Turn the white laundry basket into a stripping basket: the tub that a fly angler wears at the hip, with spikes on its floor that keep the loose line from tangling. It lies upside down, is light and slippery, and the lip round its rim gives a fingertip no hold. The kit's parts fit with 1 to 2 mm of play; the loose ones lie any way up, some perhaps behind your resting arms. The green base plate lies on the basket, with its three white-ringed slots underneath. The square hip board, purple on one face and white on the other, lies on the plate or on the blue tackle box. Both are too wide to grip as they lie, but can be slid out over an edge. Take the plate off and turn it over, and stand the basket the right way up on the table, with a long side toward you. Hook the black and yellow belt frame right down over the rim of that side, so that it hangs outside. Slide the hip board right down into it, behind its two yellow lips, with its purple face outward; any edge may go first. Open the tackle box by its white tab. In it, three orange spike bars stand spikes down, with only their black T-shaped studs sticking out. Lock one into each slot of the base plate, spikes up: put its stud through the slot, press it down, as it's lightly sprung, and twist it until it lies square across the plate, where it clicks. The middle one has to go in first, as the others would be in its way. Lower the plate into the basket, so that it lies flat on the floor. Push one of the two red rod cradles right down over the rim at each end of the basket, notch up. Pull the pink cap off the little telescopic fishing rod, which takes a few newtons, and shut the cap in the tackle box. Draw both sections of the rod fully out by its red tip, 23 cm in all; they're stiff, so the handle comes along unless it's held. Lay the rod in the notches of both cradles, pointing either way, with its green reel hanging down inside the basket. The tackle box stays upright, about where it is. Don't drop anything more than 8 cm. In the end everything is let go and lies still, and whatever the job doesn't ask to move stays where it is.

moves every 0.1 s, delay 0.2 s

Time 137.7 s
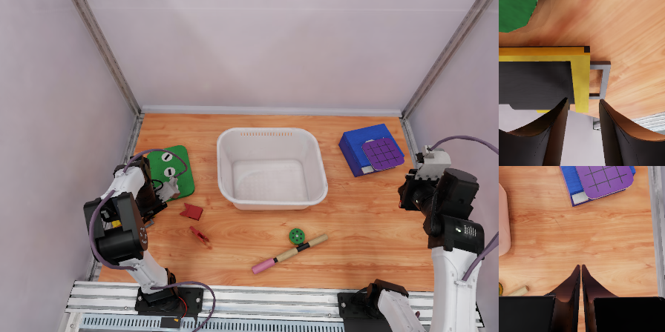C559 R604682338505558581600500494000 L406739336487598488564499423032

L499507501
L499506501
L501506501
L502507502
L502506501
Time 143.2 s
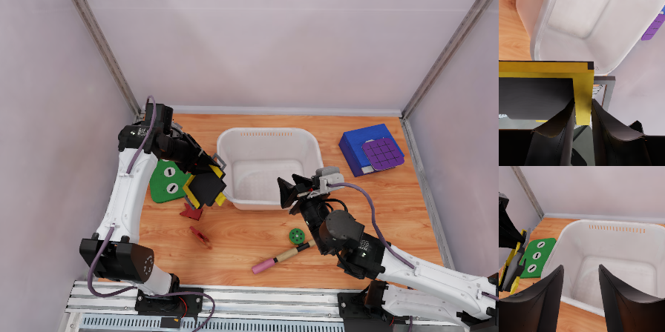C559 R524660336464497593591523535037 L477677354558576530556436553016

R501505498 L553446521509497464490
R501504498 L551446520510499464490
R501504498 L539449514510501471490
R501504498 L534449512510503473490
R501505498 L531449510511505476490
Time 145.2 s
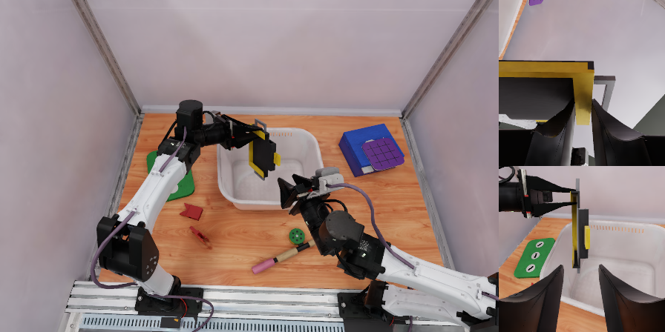C559 R524660336465497594591522535037 L507661372588526539501415553016

R500504499 L508481491505506495490
R500504499 L508482491505506495490
R500504499 L508482491505506495490
R500504499 L508481491505506495490
R500504499 L508481491505505495490
L508481491505505495490
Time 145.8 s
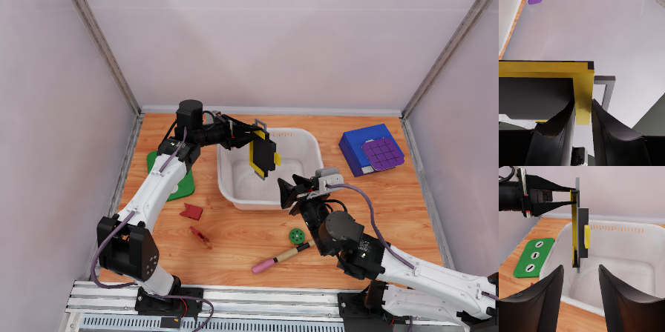C559 R524661336465498594591522535037 L507661372589525539501415553016

L508481491505505495490
L508481491505505495490
L508481491505505495490
L507483492505505495490
L504485494505504496490
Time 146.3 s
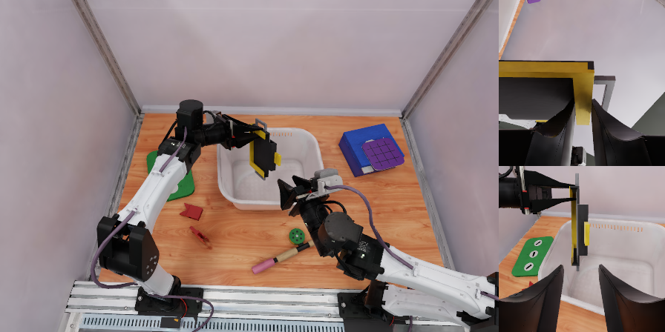C559 R524662336465498594591521534037 L508660371589524538501415553016

L501489496504502498490
L500492498
L500494498
L500494498
L500494498
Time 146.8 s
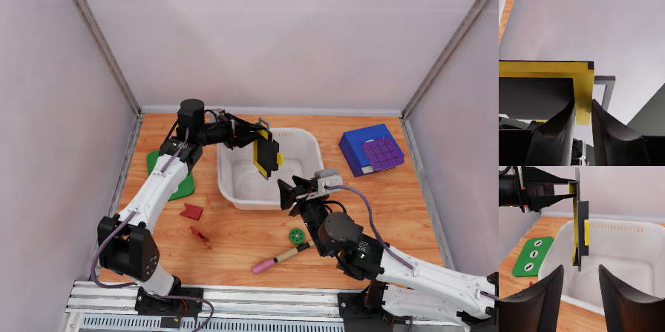C559 R524662336465498594591521534037 L509658370591521536500414550016

L499494498
L499494498
L499494498
L500494499
R499499509 L499494499
R497499519500499501500 L499494499
R495499527500498501493 L500494499
R493498529500498501493 L499494499
R491492521500496503495 L499494499
R489485514501495505500 L499494499
R490480512502496506500 L499494499
R492479510502497506500 L500494499
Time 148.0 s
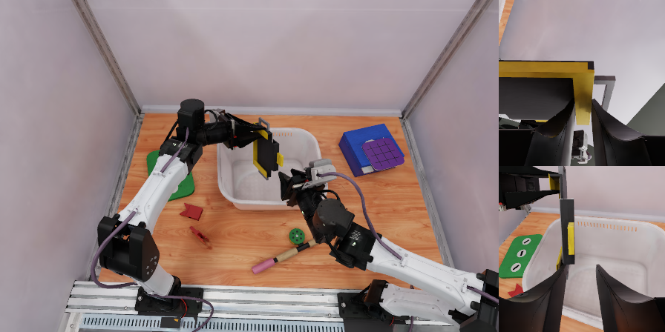C559 R524667344467502594593517533031 L509658370591521536500414550016

R493481510501498506500 L499494499
R494482510501498506500 L500494499
R494482510501499506500 L500494499
R494483511501499505500 L499494499
R494483512502499505500 L499494499
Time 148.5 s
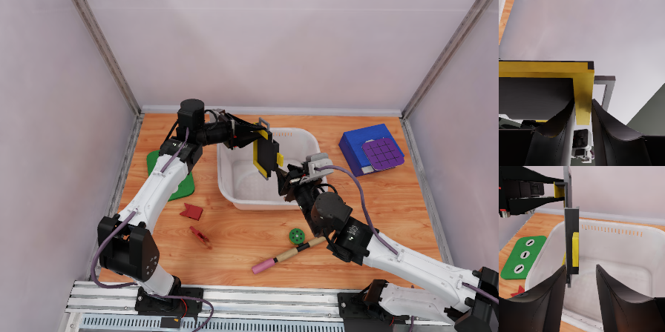C559 R522666347464501593592518535031 L509658370591521536500414550016

R494483511502499506500 L499494499
R495483509502499506500 L500494499
R496482506502499506500 L499494499
R497480505502499506500 L499494499
R497480504502499506500 L500494499
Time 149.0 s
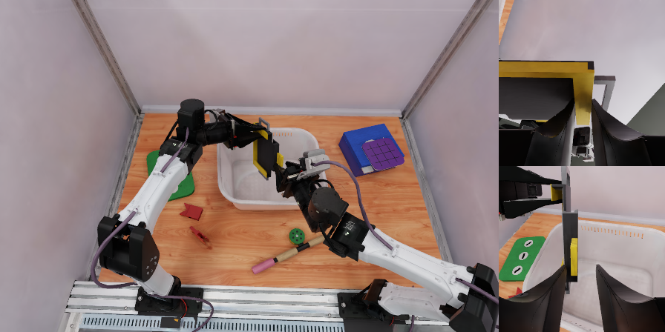C559 R521666350464502593592518535031 L509658370591521536500414550016

R498480504502499506500 L499495499
R498482504502499506500 L499494499
R498482505502500506500 L500494499
R498482505502500506500 L500494499
R499482505502500505500 L500494499
R499483504501500505500 L499494499
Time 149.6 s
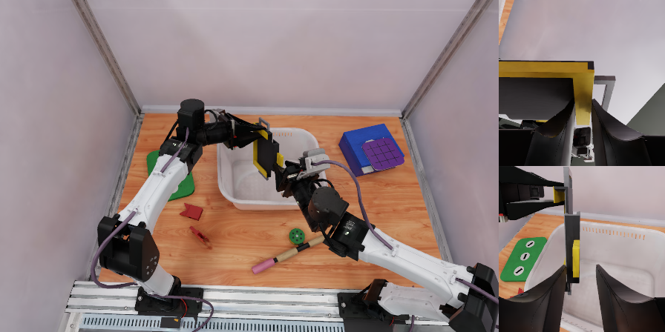C559 R521666350464501593592518535031 L509658370591521536500414550016

R499483505501500505500 L499494499
R499483505501500505500 L499494499
R499484504501500505500 L500495499
R499485504501500505500 L499495499
R499485504501500505500 L499495499
R499485504501500505500 L500495499
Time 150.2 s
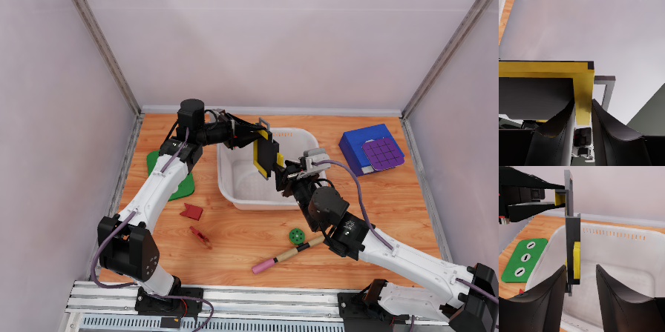C559 R521665350464501593592519536031 L509658370591520536500414550016

R498485504501500505500 L499495499
R498485504501499505500 L499494499
R499487504501499504500 L499495499
R499490504501500503500 L499495499
R499490503501500503500 L500495499
R499490503501500503500 L500495499
R499490503501500503500 L499495499
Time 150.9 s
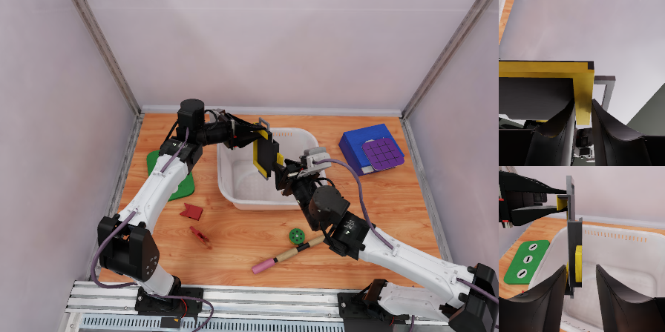C559 R521664350463500593591520536031 L509658370591520536500414550016

R499490503501500503500 L499495499
R499490503501500503500 L500495499
R499488503501500503500 L499495499
R499486503501500503500 L499495499
R499487502500500503469 L499495499
R499491502500500502469 L499495499
R499496502499500501481 L499495499
R499497502499500501495 L500495499
R499497502499500501495 L500495499
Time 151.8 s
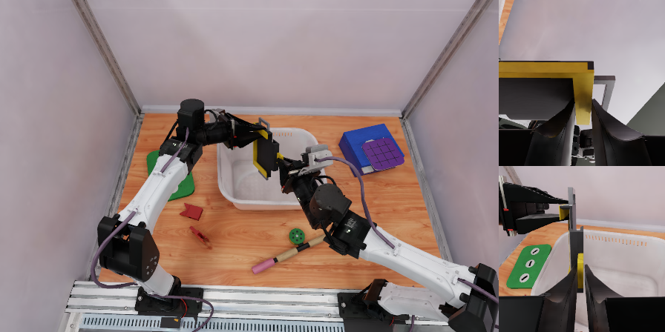C559 R521661350464498593591521536006 L509658370591520536500414550016

R499497502499500501495 L500495499
R499497502 L500495499
R499497502 L500495499
R499498501 L500496499
L500497499
L500498498
L500498498
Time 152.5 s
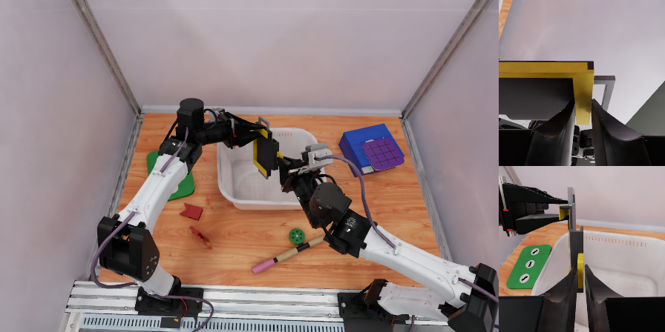C559 R521660350464498593591521535006 L509657370591520536499413550016

L500499498
L500499498
L500498498
L500498498
L500499498
L500499498
L500499498
L500499498
L500498498
L500499498
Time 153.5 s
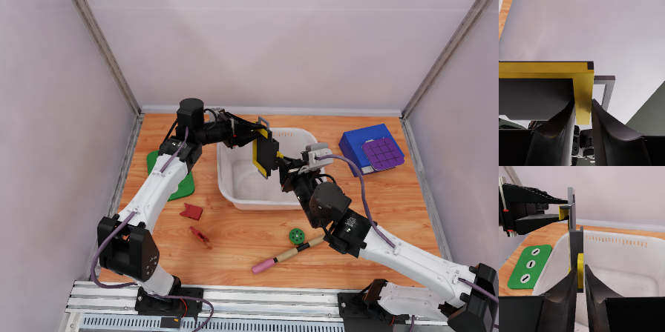C559 R521660351464498593591522535006 L509657370591520536499414550016

L500499498
L500498498
L500499498
L501499498
L500498498
L500498498
L500499498
L500498498
L500499498
L501498498
L501498498
L500499498501501500521
L500498498501501500521
L501499498501501500520
hold
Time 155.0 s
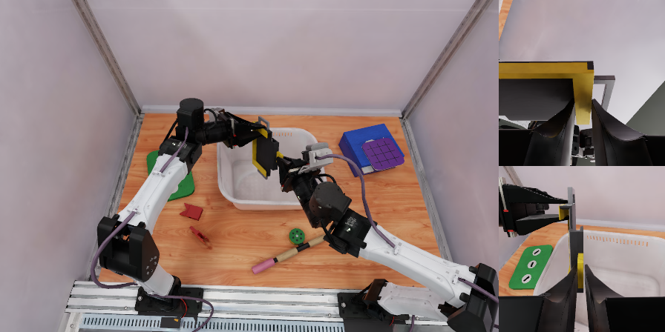C559 R520660351464499593591523535006 L509657370591520536499413550025

R502499500 L501504501
R503498500 L501506502
R503498500 L501507502
R503498500 L501507502
R503498500 L501507502
R503498500 L490505498
R502498500 L479503493
R502498500 L467502488498499502500
R502498500 L458505485496499503500
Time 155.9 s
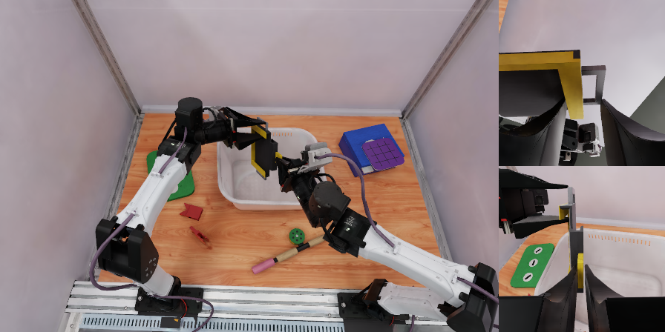C559 R520661351463499593590523536006 L509654369592518535499412547036

R502500500 L457523487491497507500
R502500500 L462544488484498512500
L475554493481499512500
R502496491500496493495 L480558495479499512506
R502493483498490488495 L483553495481498511506
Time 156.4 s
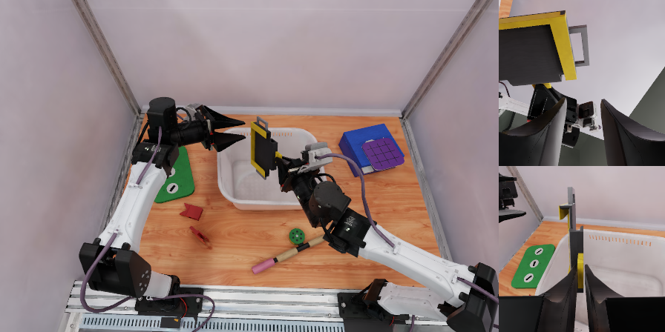C559 R520660351463499593590523537006 L495650364590520539501410543036

R503490477497487485495 L480553495481497512507
R504483474498485485495 L477554496481496513500
R506484474498485486495 L475555497481495514505
R505491475497485484495 L474555497481495515500
R505498477496485483495 L476553497481495514500
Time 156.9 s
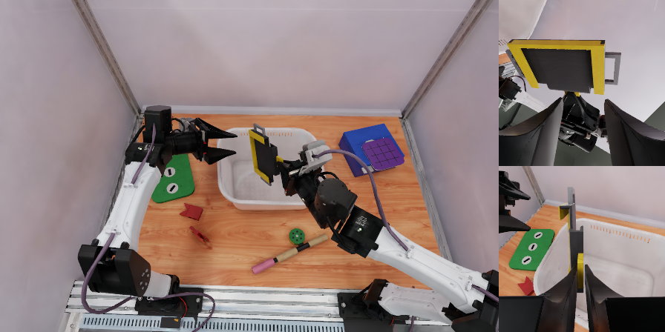C559 R520658346454507589588514545006 L489661361587535536511416554044

R506501478496485482495 L476552497481495514500
R509501480497485483495 L475554497481495514505
R510500480497485483495 L474556496480494515505
R512499481497486484495 L473556495480494515506
R512498481497485485495 L473556494480494515500
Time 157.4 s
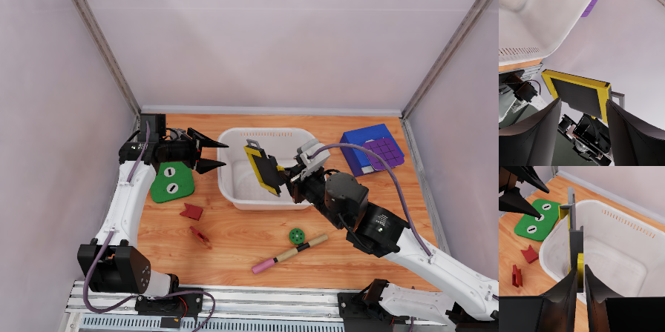C559 R521657339442521578580501560006 L482671359580549535519424562049

R512501482497485485495 L474555493479495515500
R511504482497485484495 L474555492479495514500
R510507483497485484495 L474557489478495515505
R510509484497484483495 L472558488478495515505
R509513486496484483495 L472558486477495515506
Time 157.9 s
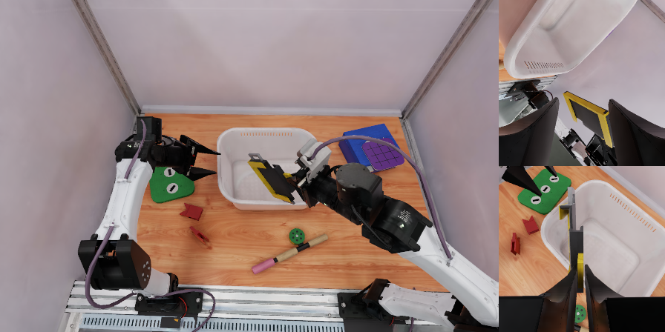C559 R525656333435535568570491571006 L475681358570563534526433570053

R508516486496484483495 L472560484476495514500
R509517487496484483495 L473560483476495514500
R509517487496484483495 L474558481476495513500
R509517488496484483495 L473557480476495514505
R508519489496483484495 L471558479476495514505
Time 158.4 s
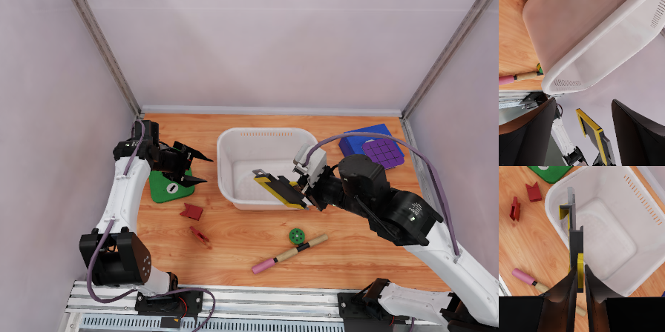C559 R528659329433550555555483582006 L467691357558575531531444577059

R508522489495483484495 L471558478476495514505
R508524490495483483495 L471557477476495514500
R507526490495482483495 L472555476476496514500
R508529491495482482495 L473553476476496513500
R507535491495480481495 L472554474475495514500
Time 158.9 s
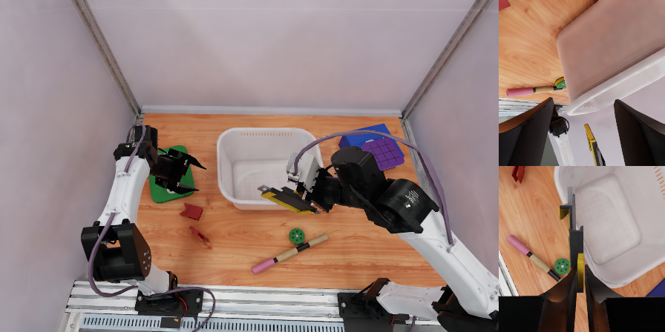C559 R531666327436565541537480591006 L460702356546585525534457584065

R507539492494479480495 L471556472475495514500
R505540493494480481495 L471555470475495514500
R504539494494482483495 L471553470475495514500
R504527494496487488495 L472551472476495514500
R504518494497491493495 L474549472478495513500
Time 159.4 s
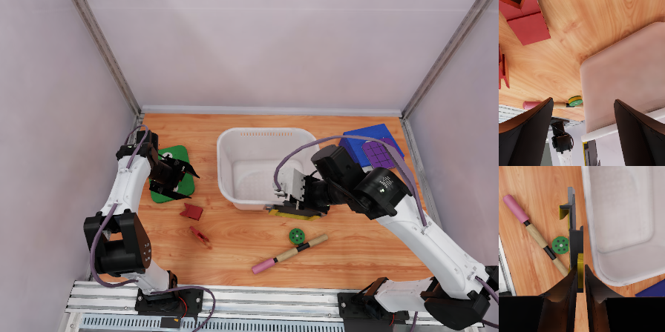C559 R532678326445580524512480597006 L452713354533593516535472589065

R504512492497494496495 L476546472479495511500
R504510492496496496495 L479542473480495510500
R504511491495497497495 L482536476482496508500
R504511491495497497495 L486534477484496506500
R504510492495498497495 L489532476484497504500
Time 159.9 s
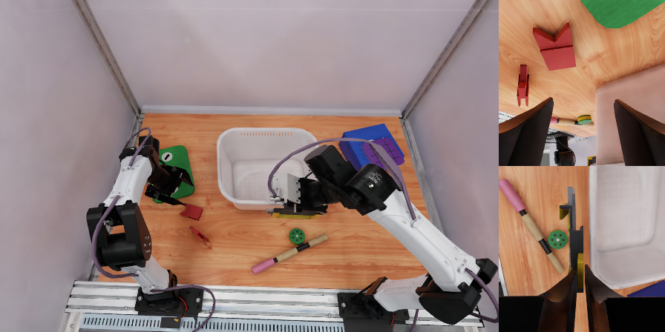C559 R532681327448583521504478598006 L446723352522597508535484592065

R504510492495498497495 L491532476485497503500
R504510492495498497495 L492532476485497503500
R504510492495498497495 L493532476485497503500
R504510492495498497495 L493531476485497503500
R503510492495498497495 L493528476485497503500
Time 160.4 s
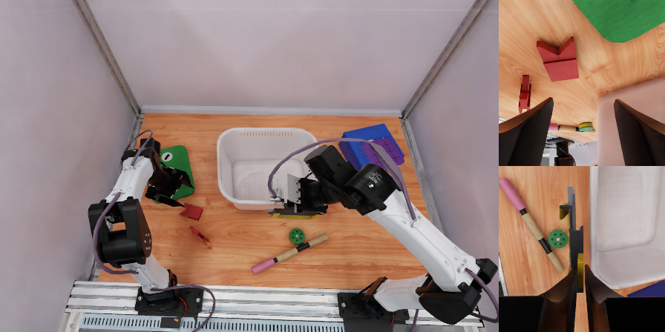C559 R532681327449583520504478598006 L445727352520598507535486593065

R503510492495498497495 L493525476485497502500
R503509493496498498495 L494523475485497502500
R502509494496498498495 L494522475485497502500
R502509494496498498495 L494522475485497502500
R502509494496499498495 L494522474485497502500
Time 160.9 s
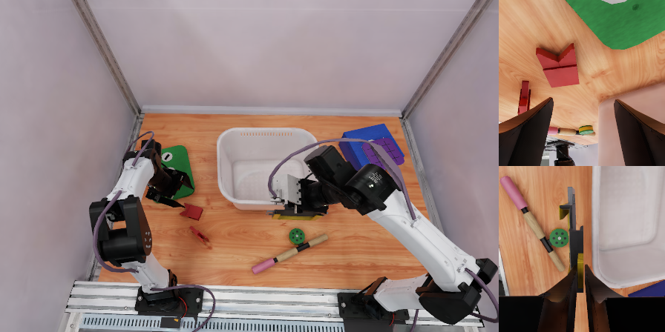C559 R533681326449584519503479598006 L445729353519598507535486593065

R502509494496499498495 L494522474485497502500
R503509494496499498495 L494522474485497502500
R503509494496499498495 L494522474485497502500
R502509494496499498495 L494521474485497502500
R502509494496499498495 L495519476486497502500
R503509494496499498495 L496513479488497502500
R502509494496499498495 L496512480489497501500
R502509494496499498495 L496512480489497501500
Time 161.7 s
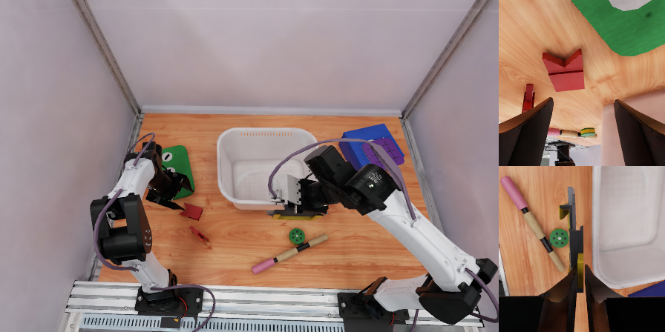C559 R533681326449584519503479598006 L444731352518598504535489593065

R502509494496499498495 L497512480489497501500
R503509494496499498495 L497512480489497501500
R503509494496499498495 L497512480489497501500
R502508495497499498495 L497512481489497501500
R502506496497499498495 L497511481489497501500
R502506496497499499495 L497510483490498501500
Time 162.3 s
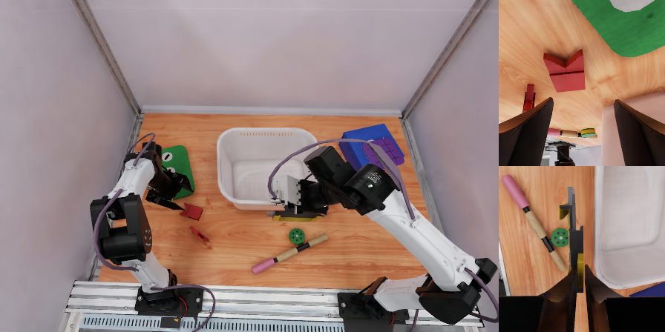C559 R533682326449584518503480598006 L444731351518598504534490593065

R502505496498499499495 L497508485491498501500
R502505496 L498508485492498501500
R502505497 L498508485492498500500
R502505497 L498507486492498500500
R501504497 L498507486492498500500
R501504497 L498507487492498500500
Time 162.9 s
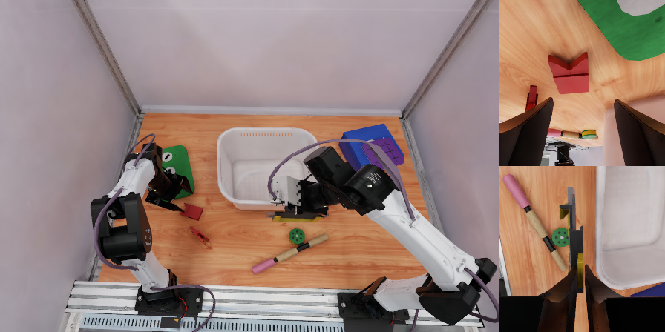C559 R533682326449584518502481598006 L444732350517598502534492594065

R501504497 L498507487492498500500
R502504497 L498507487492498500500
R501504497 L499506487492498500500
R501504497 L499506487492498501500
R501503497 L499505488493499501500
R501503497 L499504490494499501500
R501503497 L499504491495499500500
R501503497 L499504491495499500500
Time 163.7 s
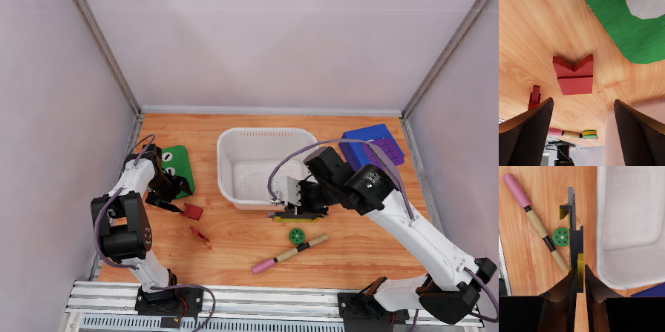C559 R533683326450585517502481598006 L443733349517598500533494594065

R501503497 L499504491495499500500
R501503498 L499504491495499500500
R501501498 L499504491495499500500
L500503492496499500500
L500503493497499501500
L500501496
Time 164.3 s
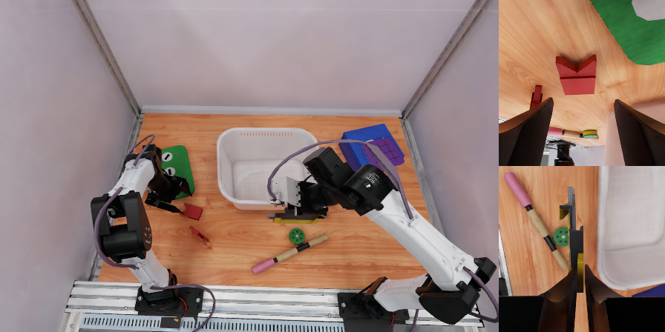C559 R533684325450585517502482598006 L443733348518598498533496594065

L500500498
hold
hold
R493501503
R485503508
R477504513
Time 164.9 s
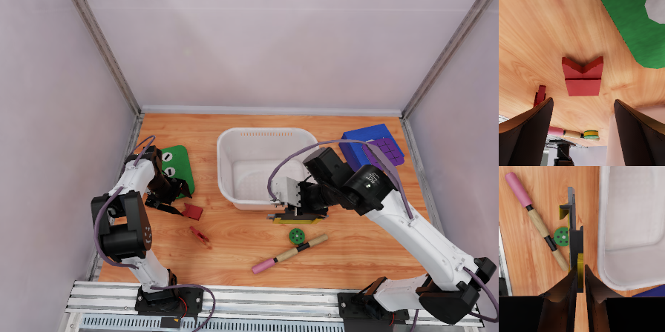C559 R533684325450585516501482598006 L443734347517598496532498595065

R469504517500501500495
R464500521502502502495
R463495522504503503495
R466494522505504504495
R469493521505504503495
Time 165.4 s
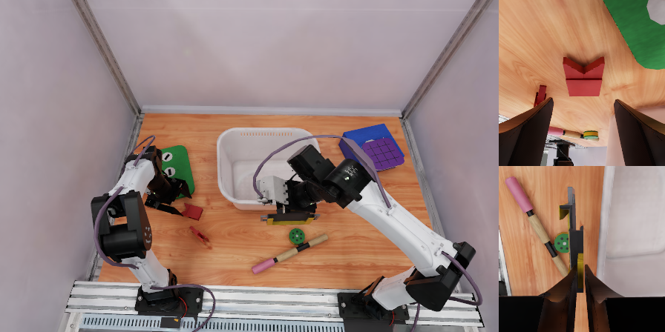C559 R526688328453587511499487599006 L443734347517599496532499595065

R474494520505504503495
R480493516504504503495
R483493516504504503495
R485492515504504503495
R485492516504504503495
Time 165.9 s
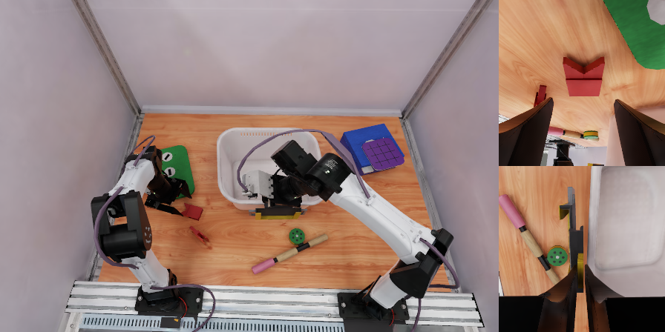C559 R519690332453587512499486599006 L443734347517599496532499595065

R486494515504504502495
R488494515504503502495
R490493517504503502495
R492493517504503503495
R493493515504503503495
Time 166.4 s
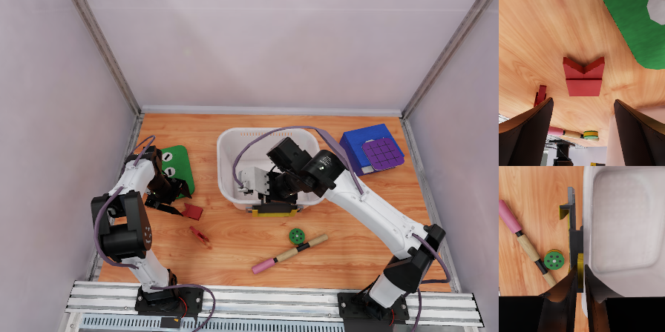C559 R516690335453587512500486599006 L443734347517599496532499595065

R495493513504503502495
R494493512504503503495
R494493512504503503495
R494493512504503502495
R494493512504503502495
R494493512504503502495
R495493513504503502495
R495493512504503502495
R495493512504503502495
R495493512504503502495
R496493512504503502495
R496493512504503502495
R496494511504502502495
R496495509503502502495
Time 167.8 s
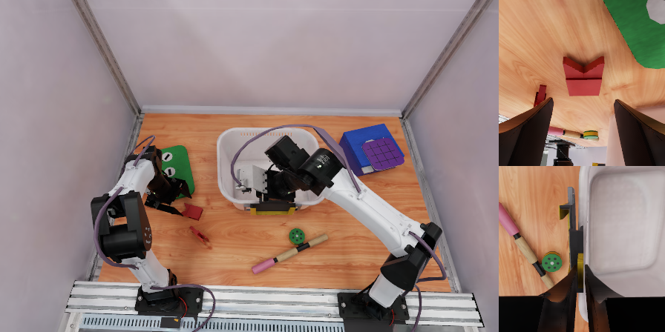C559 R515689336452587513500485599006 L443734347517599496532498595065

R496495509503502502495
R496495509503502502495
R496495509503502502495
R495495509503502502495
R495495509503502502495
R495495508503502502495
R496495509503502502495
R496495509503502502495
R496495509503502502495
R495495508503502502495
R495498509503502502495
R496501509503502502495
R497503508502502501495
R498507507
R499510505
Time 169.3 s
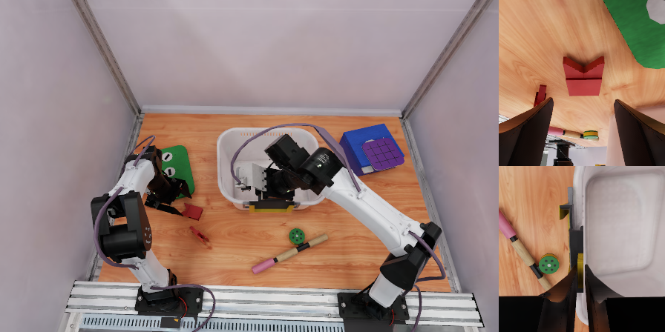C559 R514689337451586515501483599006 L443734347517599496532498595065

R500512505
R500514504
R500514505
R500513504
R500511504
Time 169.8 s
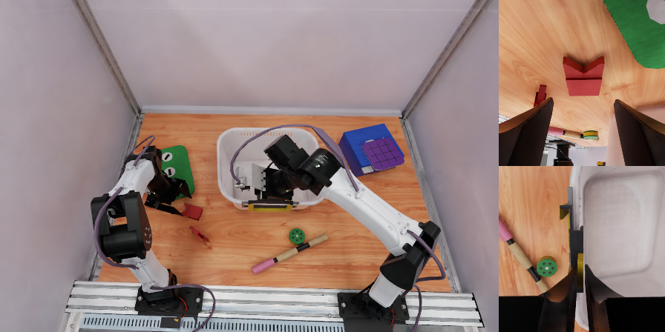C559 R514691338451586515501483599006 L443734347517599496532498595065

R501511504
R501511504
R501511503
R501510503
R501509503
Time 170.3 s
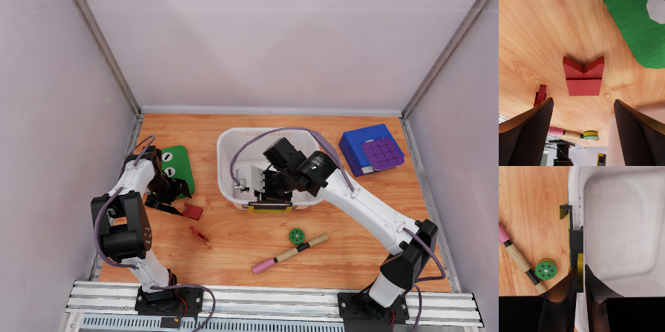C559 R514695339451586515502484599006 L443734347517599496532498595065

R502508502
R502508502
R502507502
R503507501
R504509499
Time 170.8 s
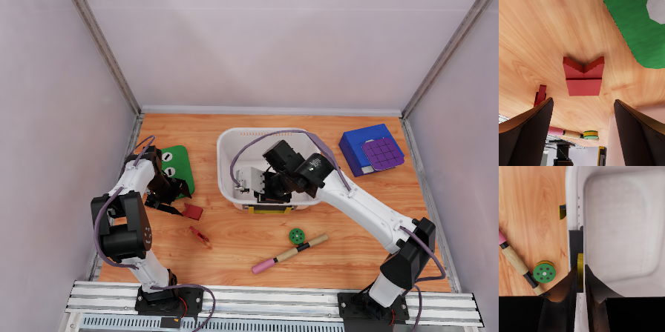C559 R514698340452586515502484599006 L443734347517599496532498595065

R505510498
R500500500500500500495
hold
hold
hold
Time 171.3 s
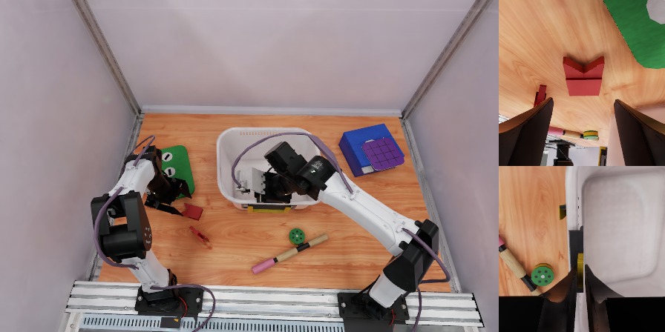C559 R514698340450585517503482598006 L443734347517599496532498595065

L499503501
L499506501
L499507501
L499510502500500499500
L499511504
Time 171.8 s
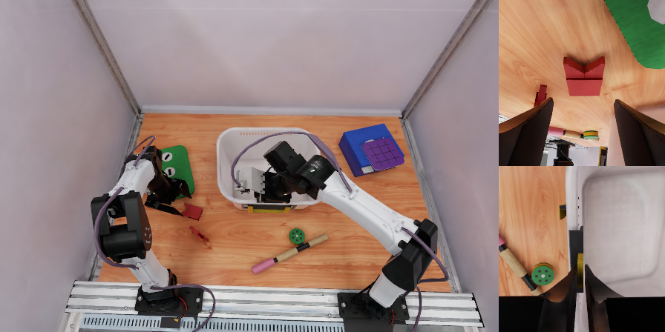C559 R514698340450585516503483598006 L443734347517599496532499595065

L499512505
L498514506
L497516505
L497516505
L497517504
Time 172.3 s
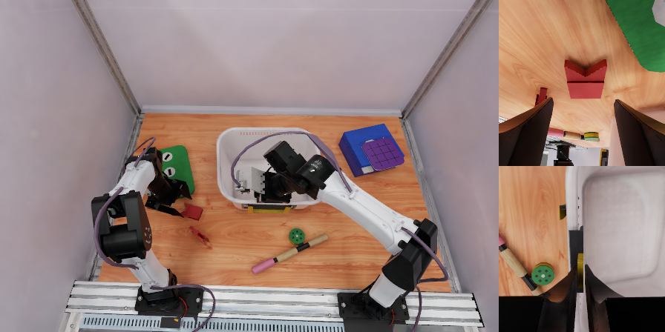C559 R514698340450585516503483598006 L443735347517599496532498595065

L497517504
L497517503
L497518503
L497518503
L497517503
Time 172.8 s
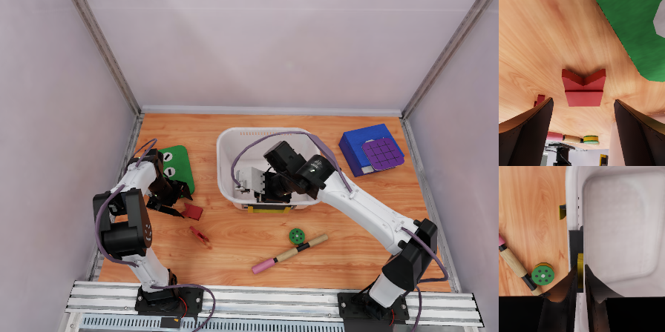C559 R514698340450585516503483598006 L443738347517599496532499595065

L497517503
L497517503
L497517503
L498518502
L498518502
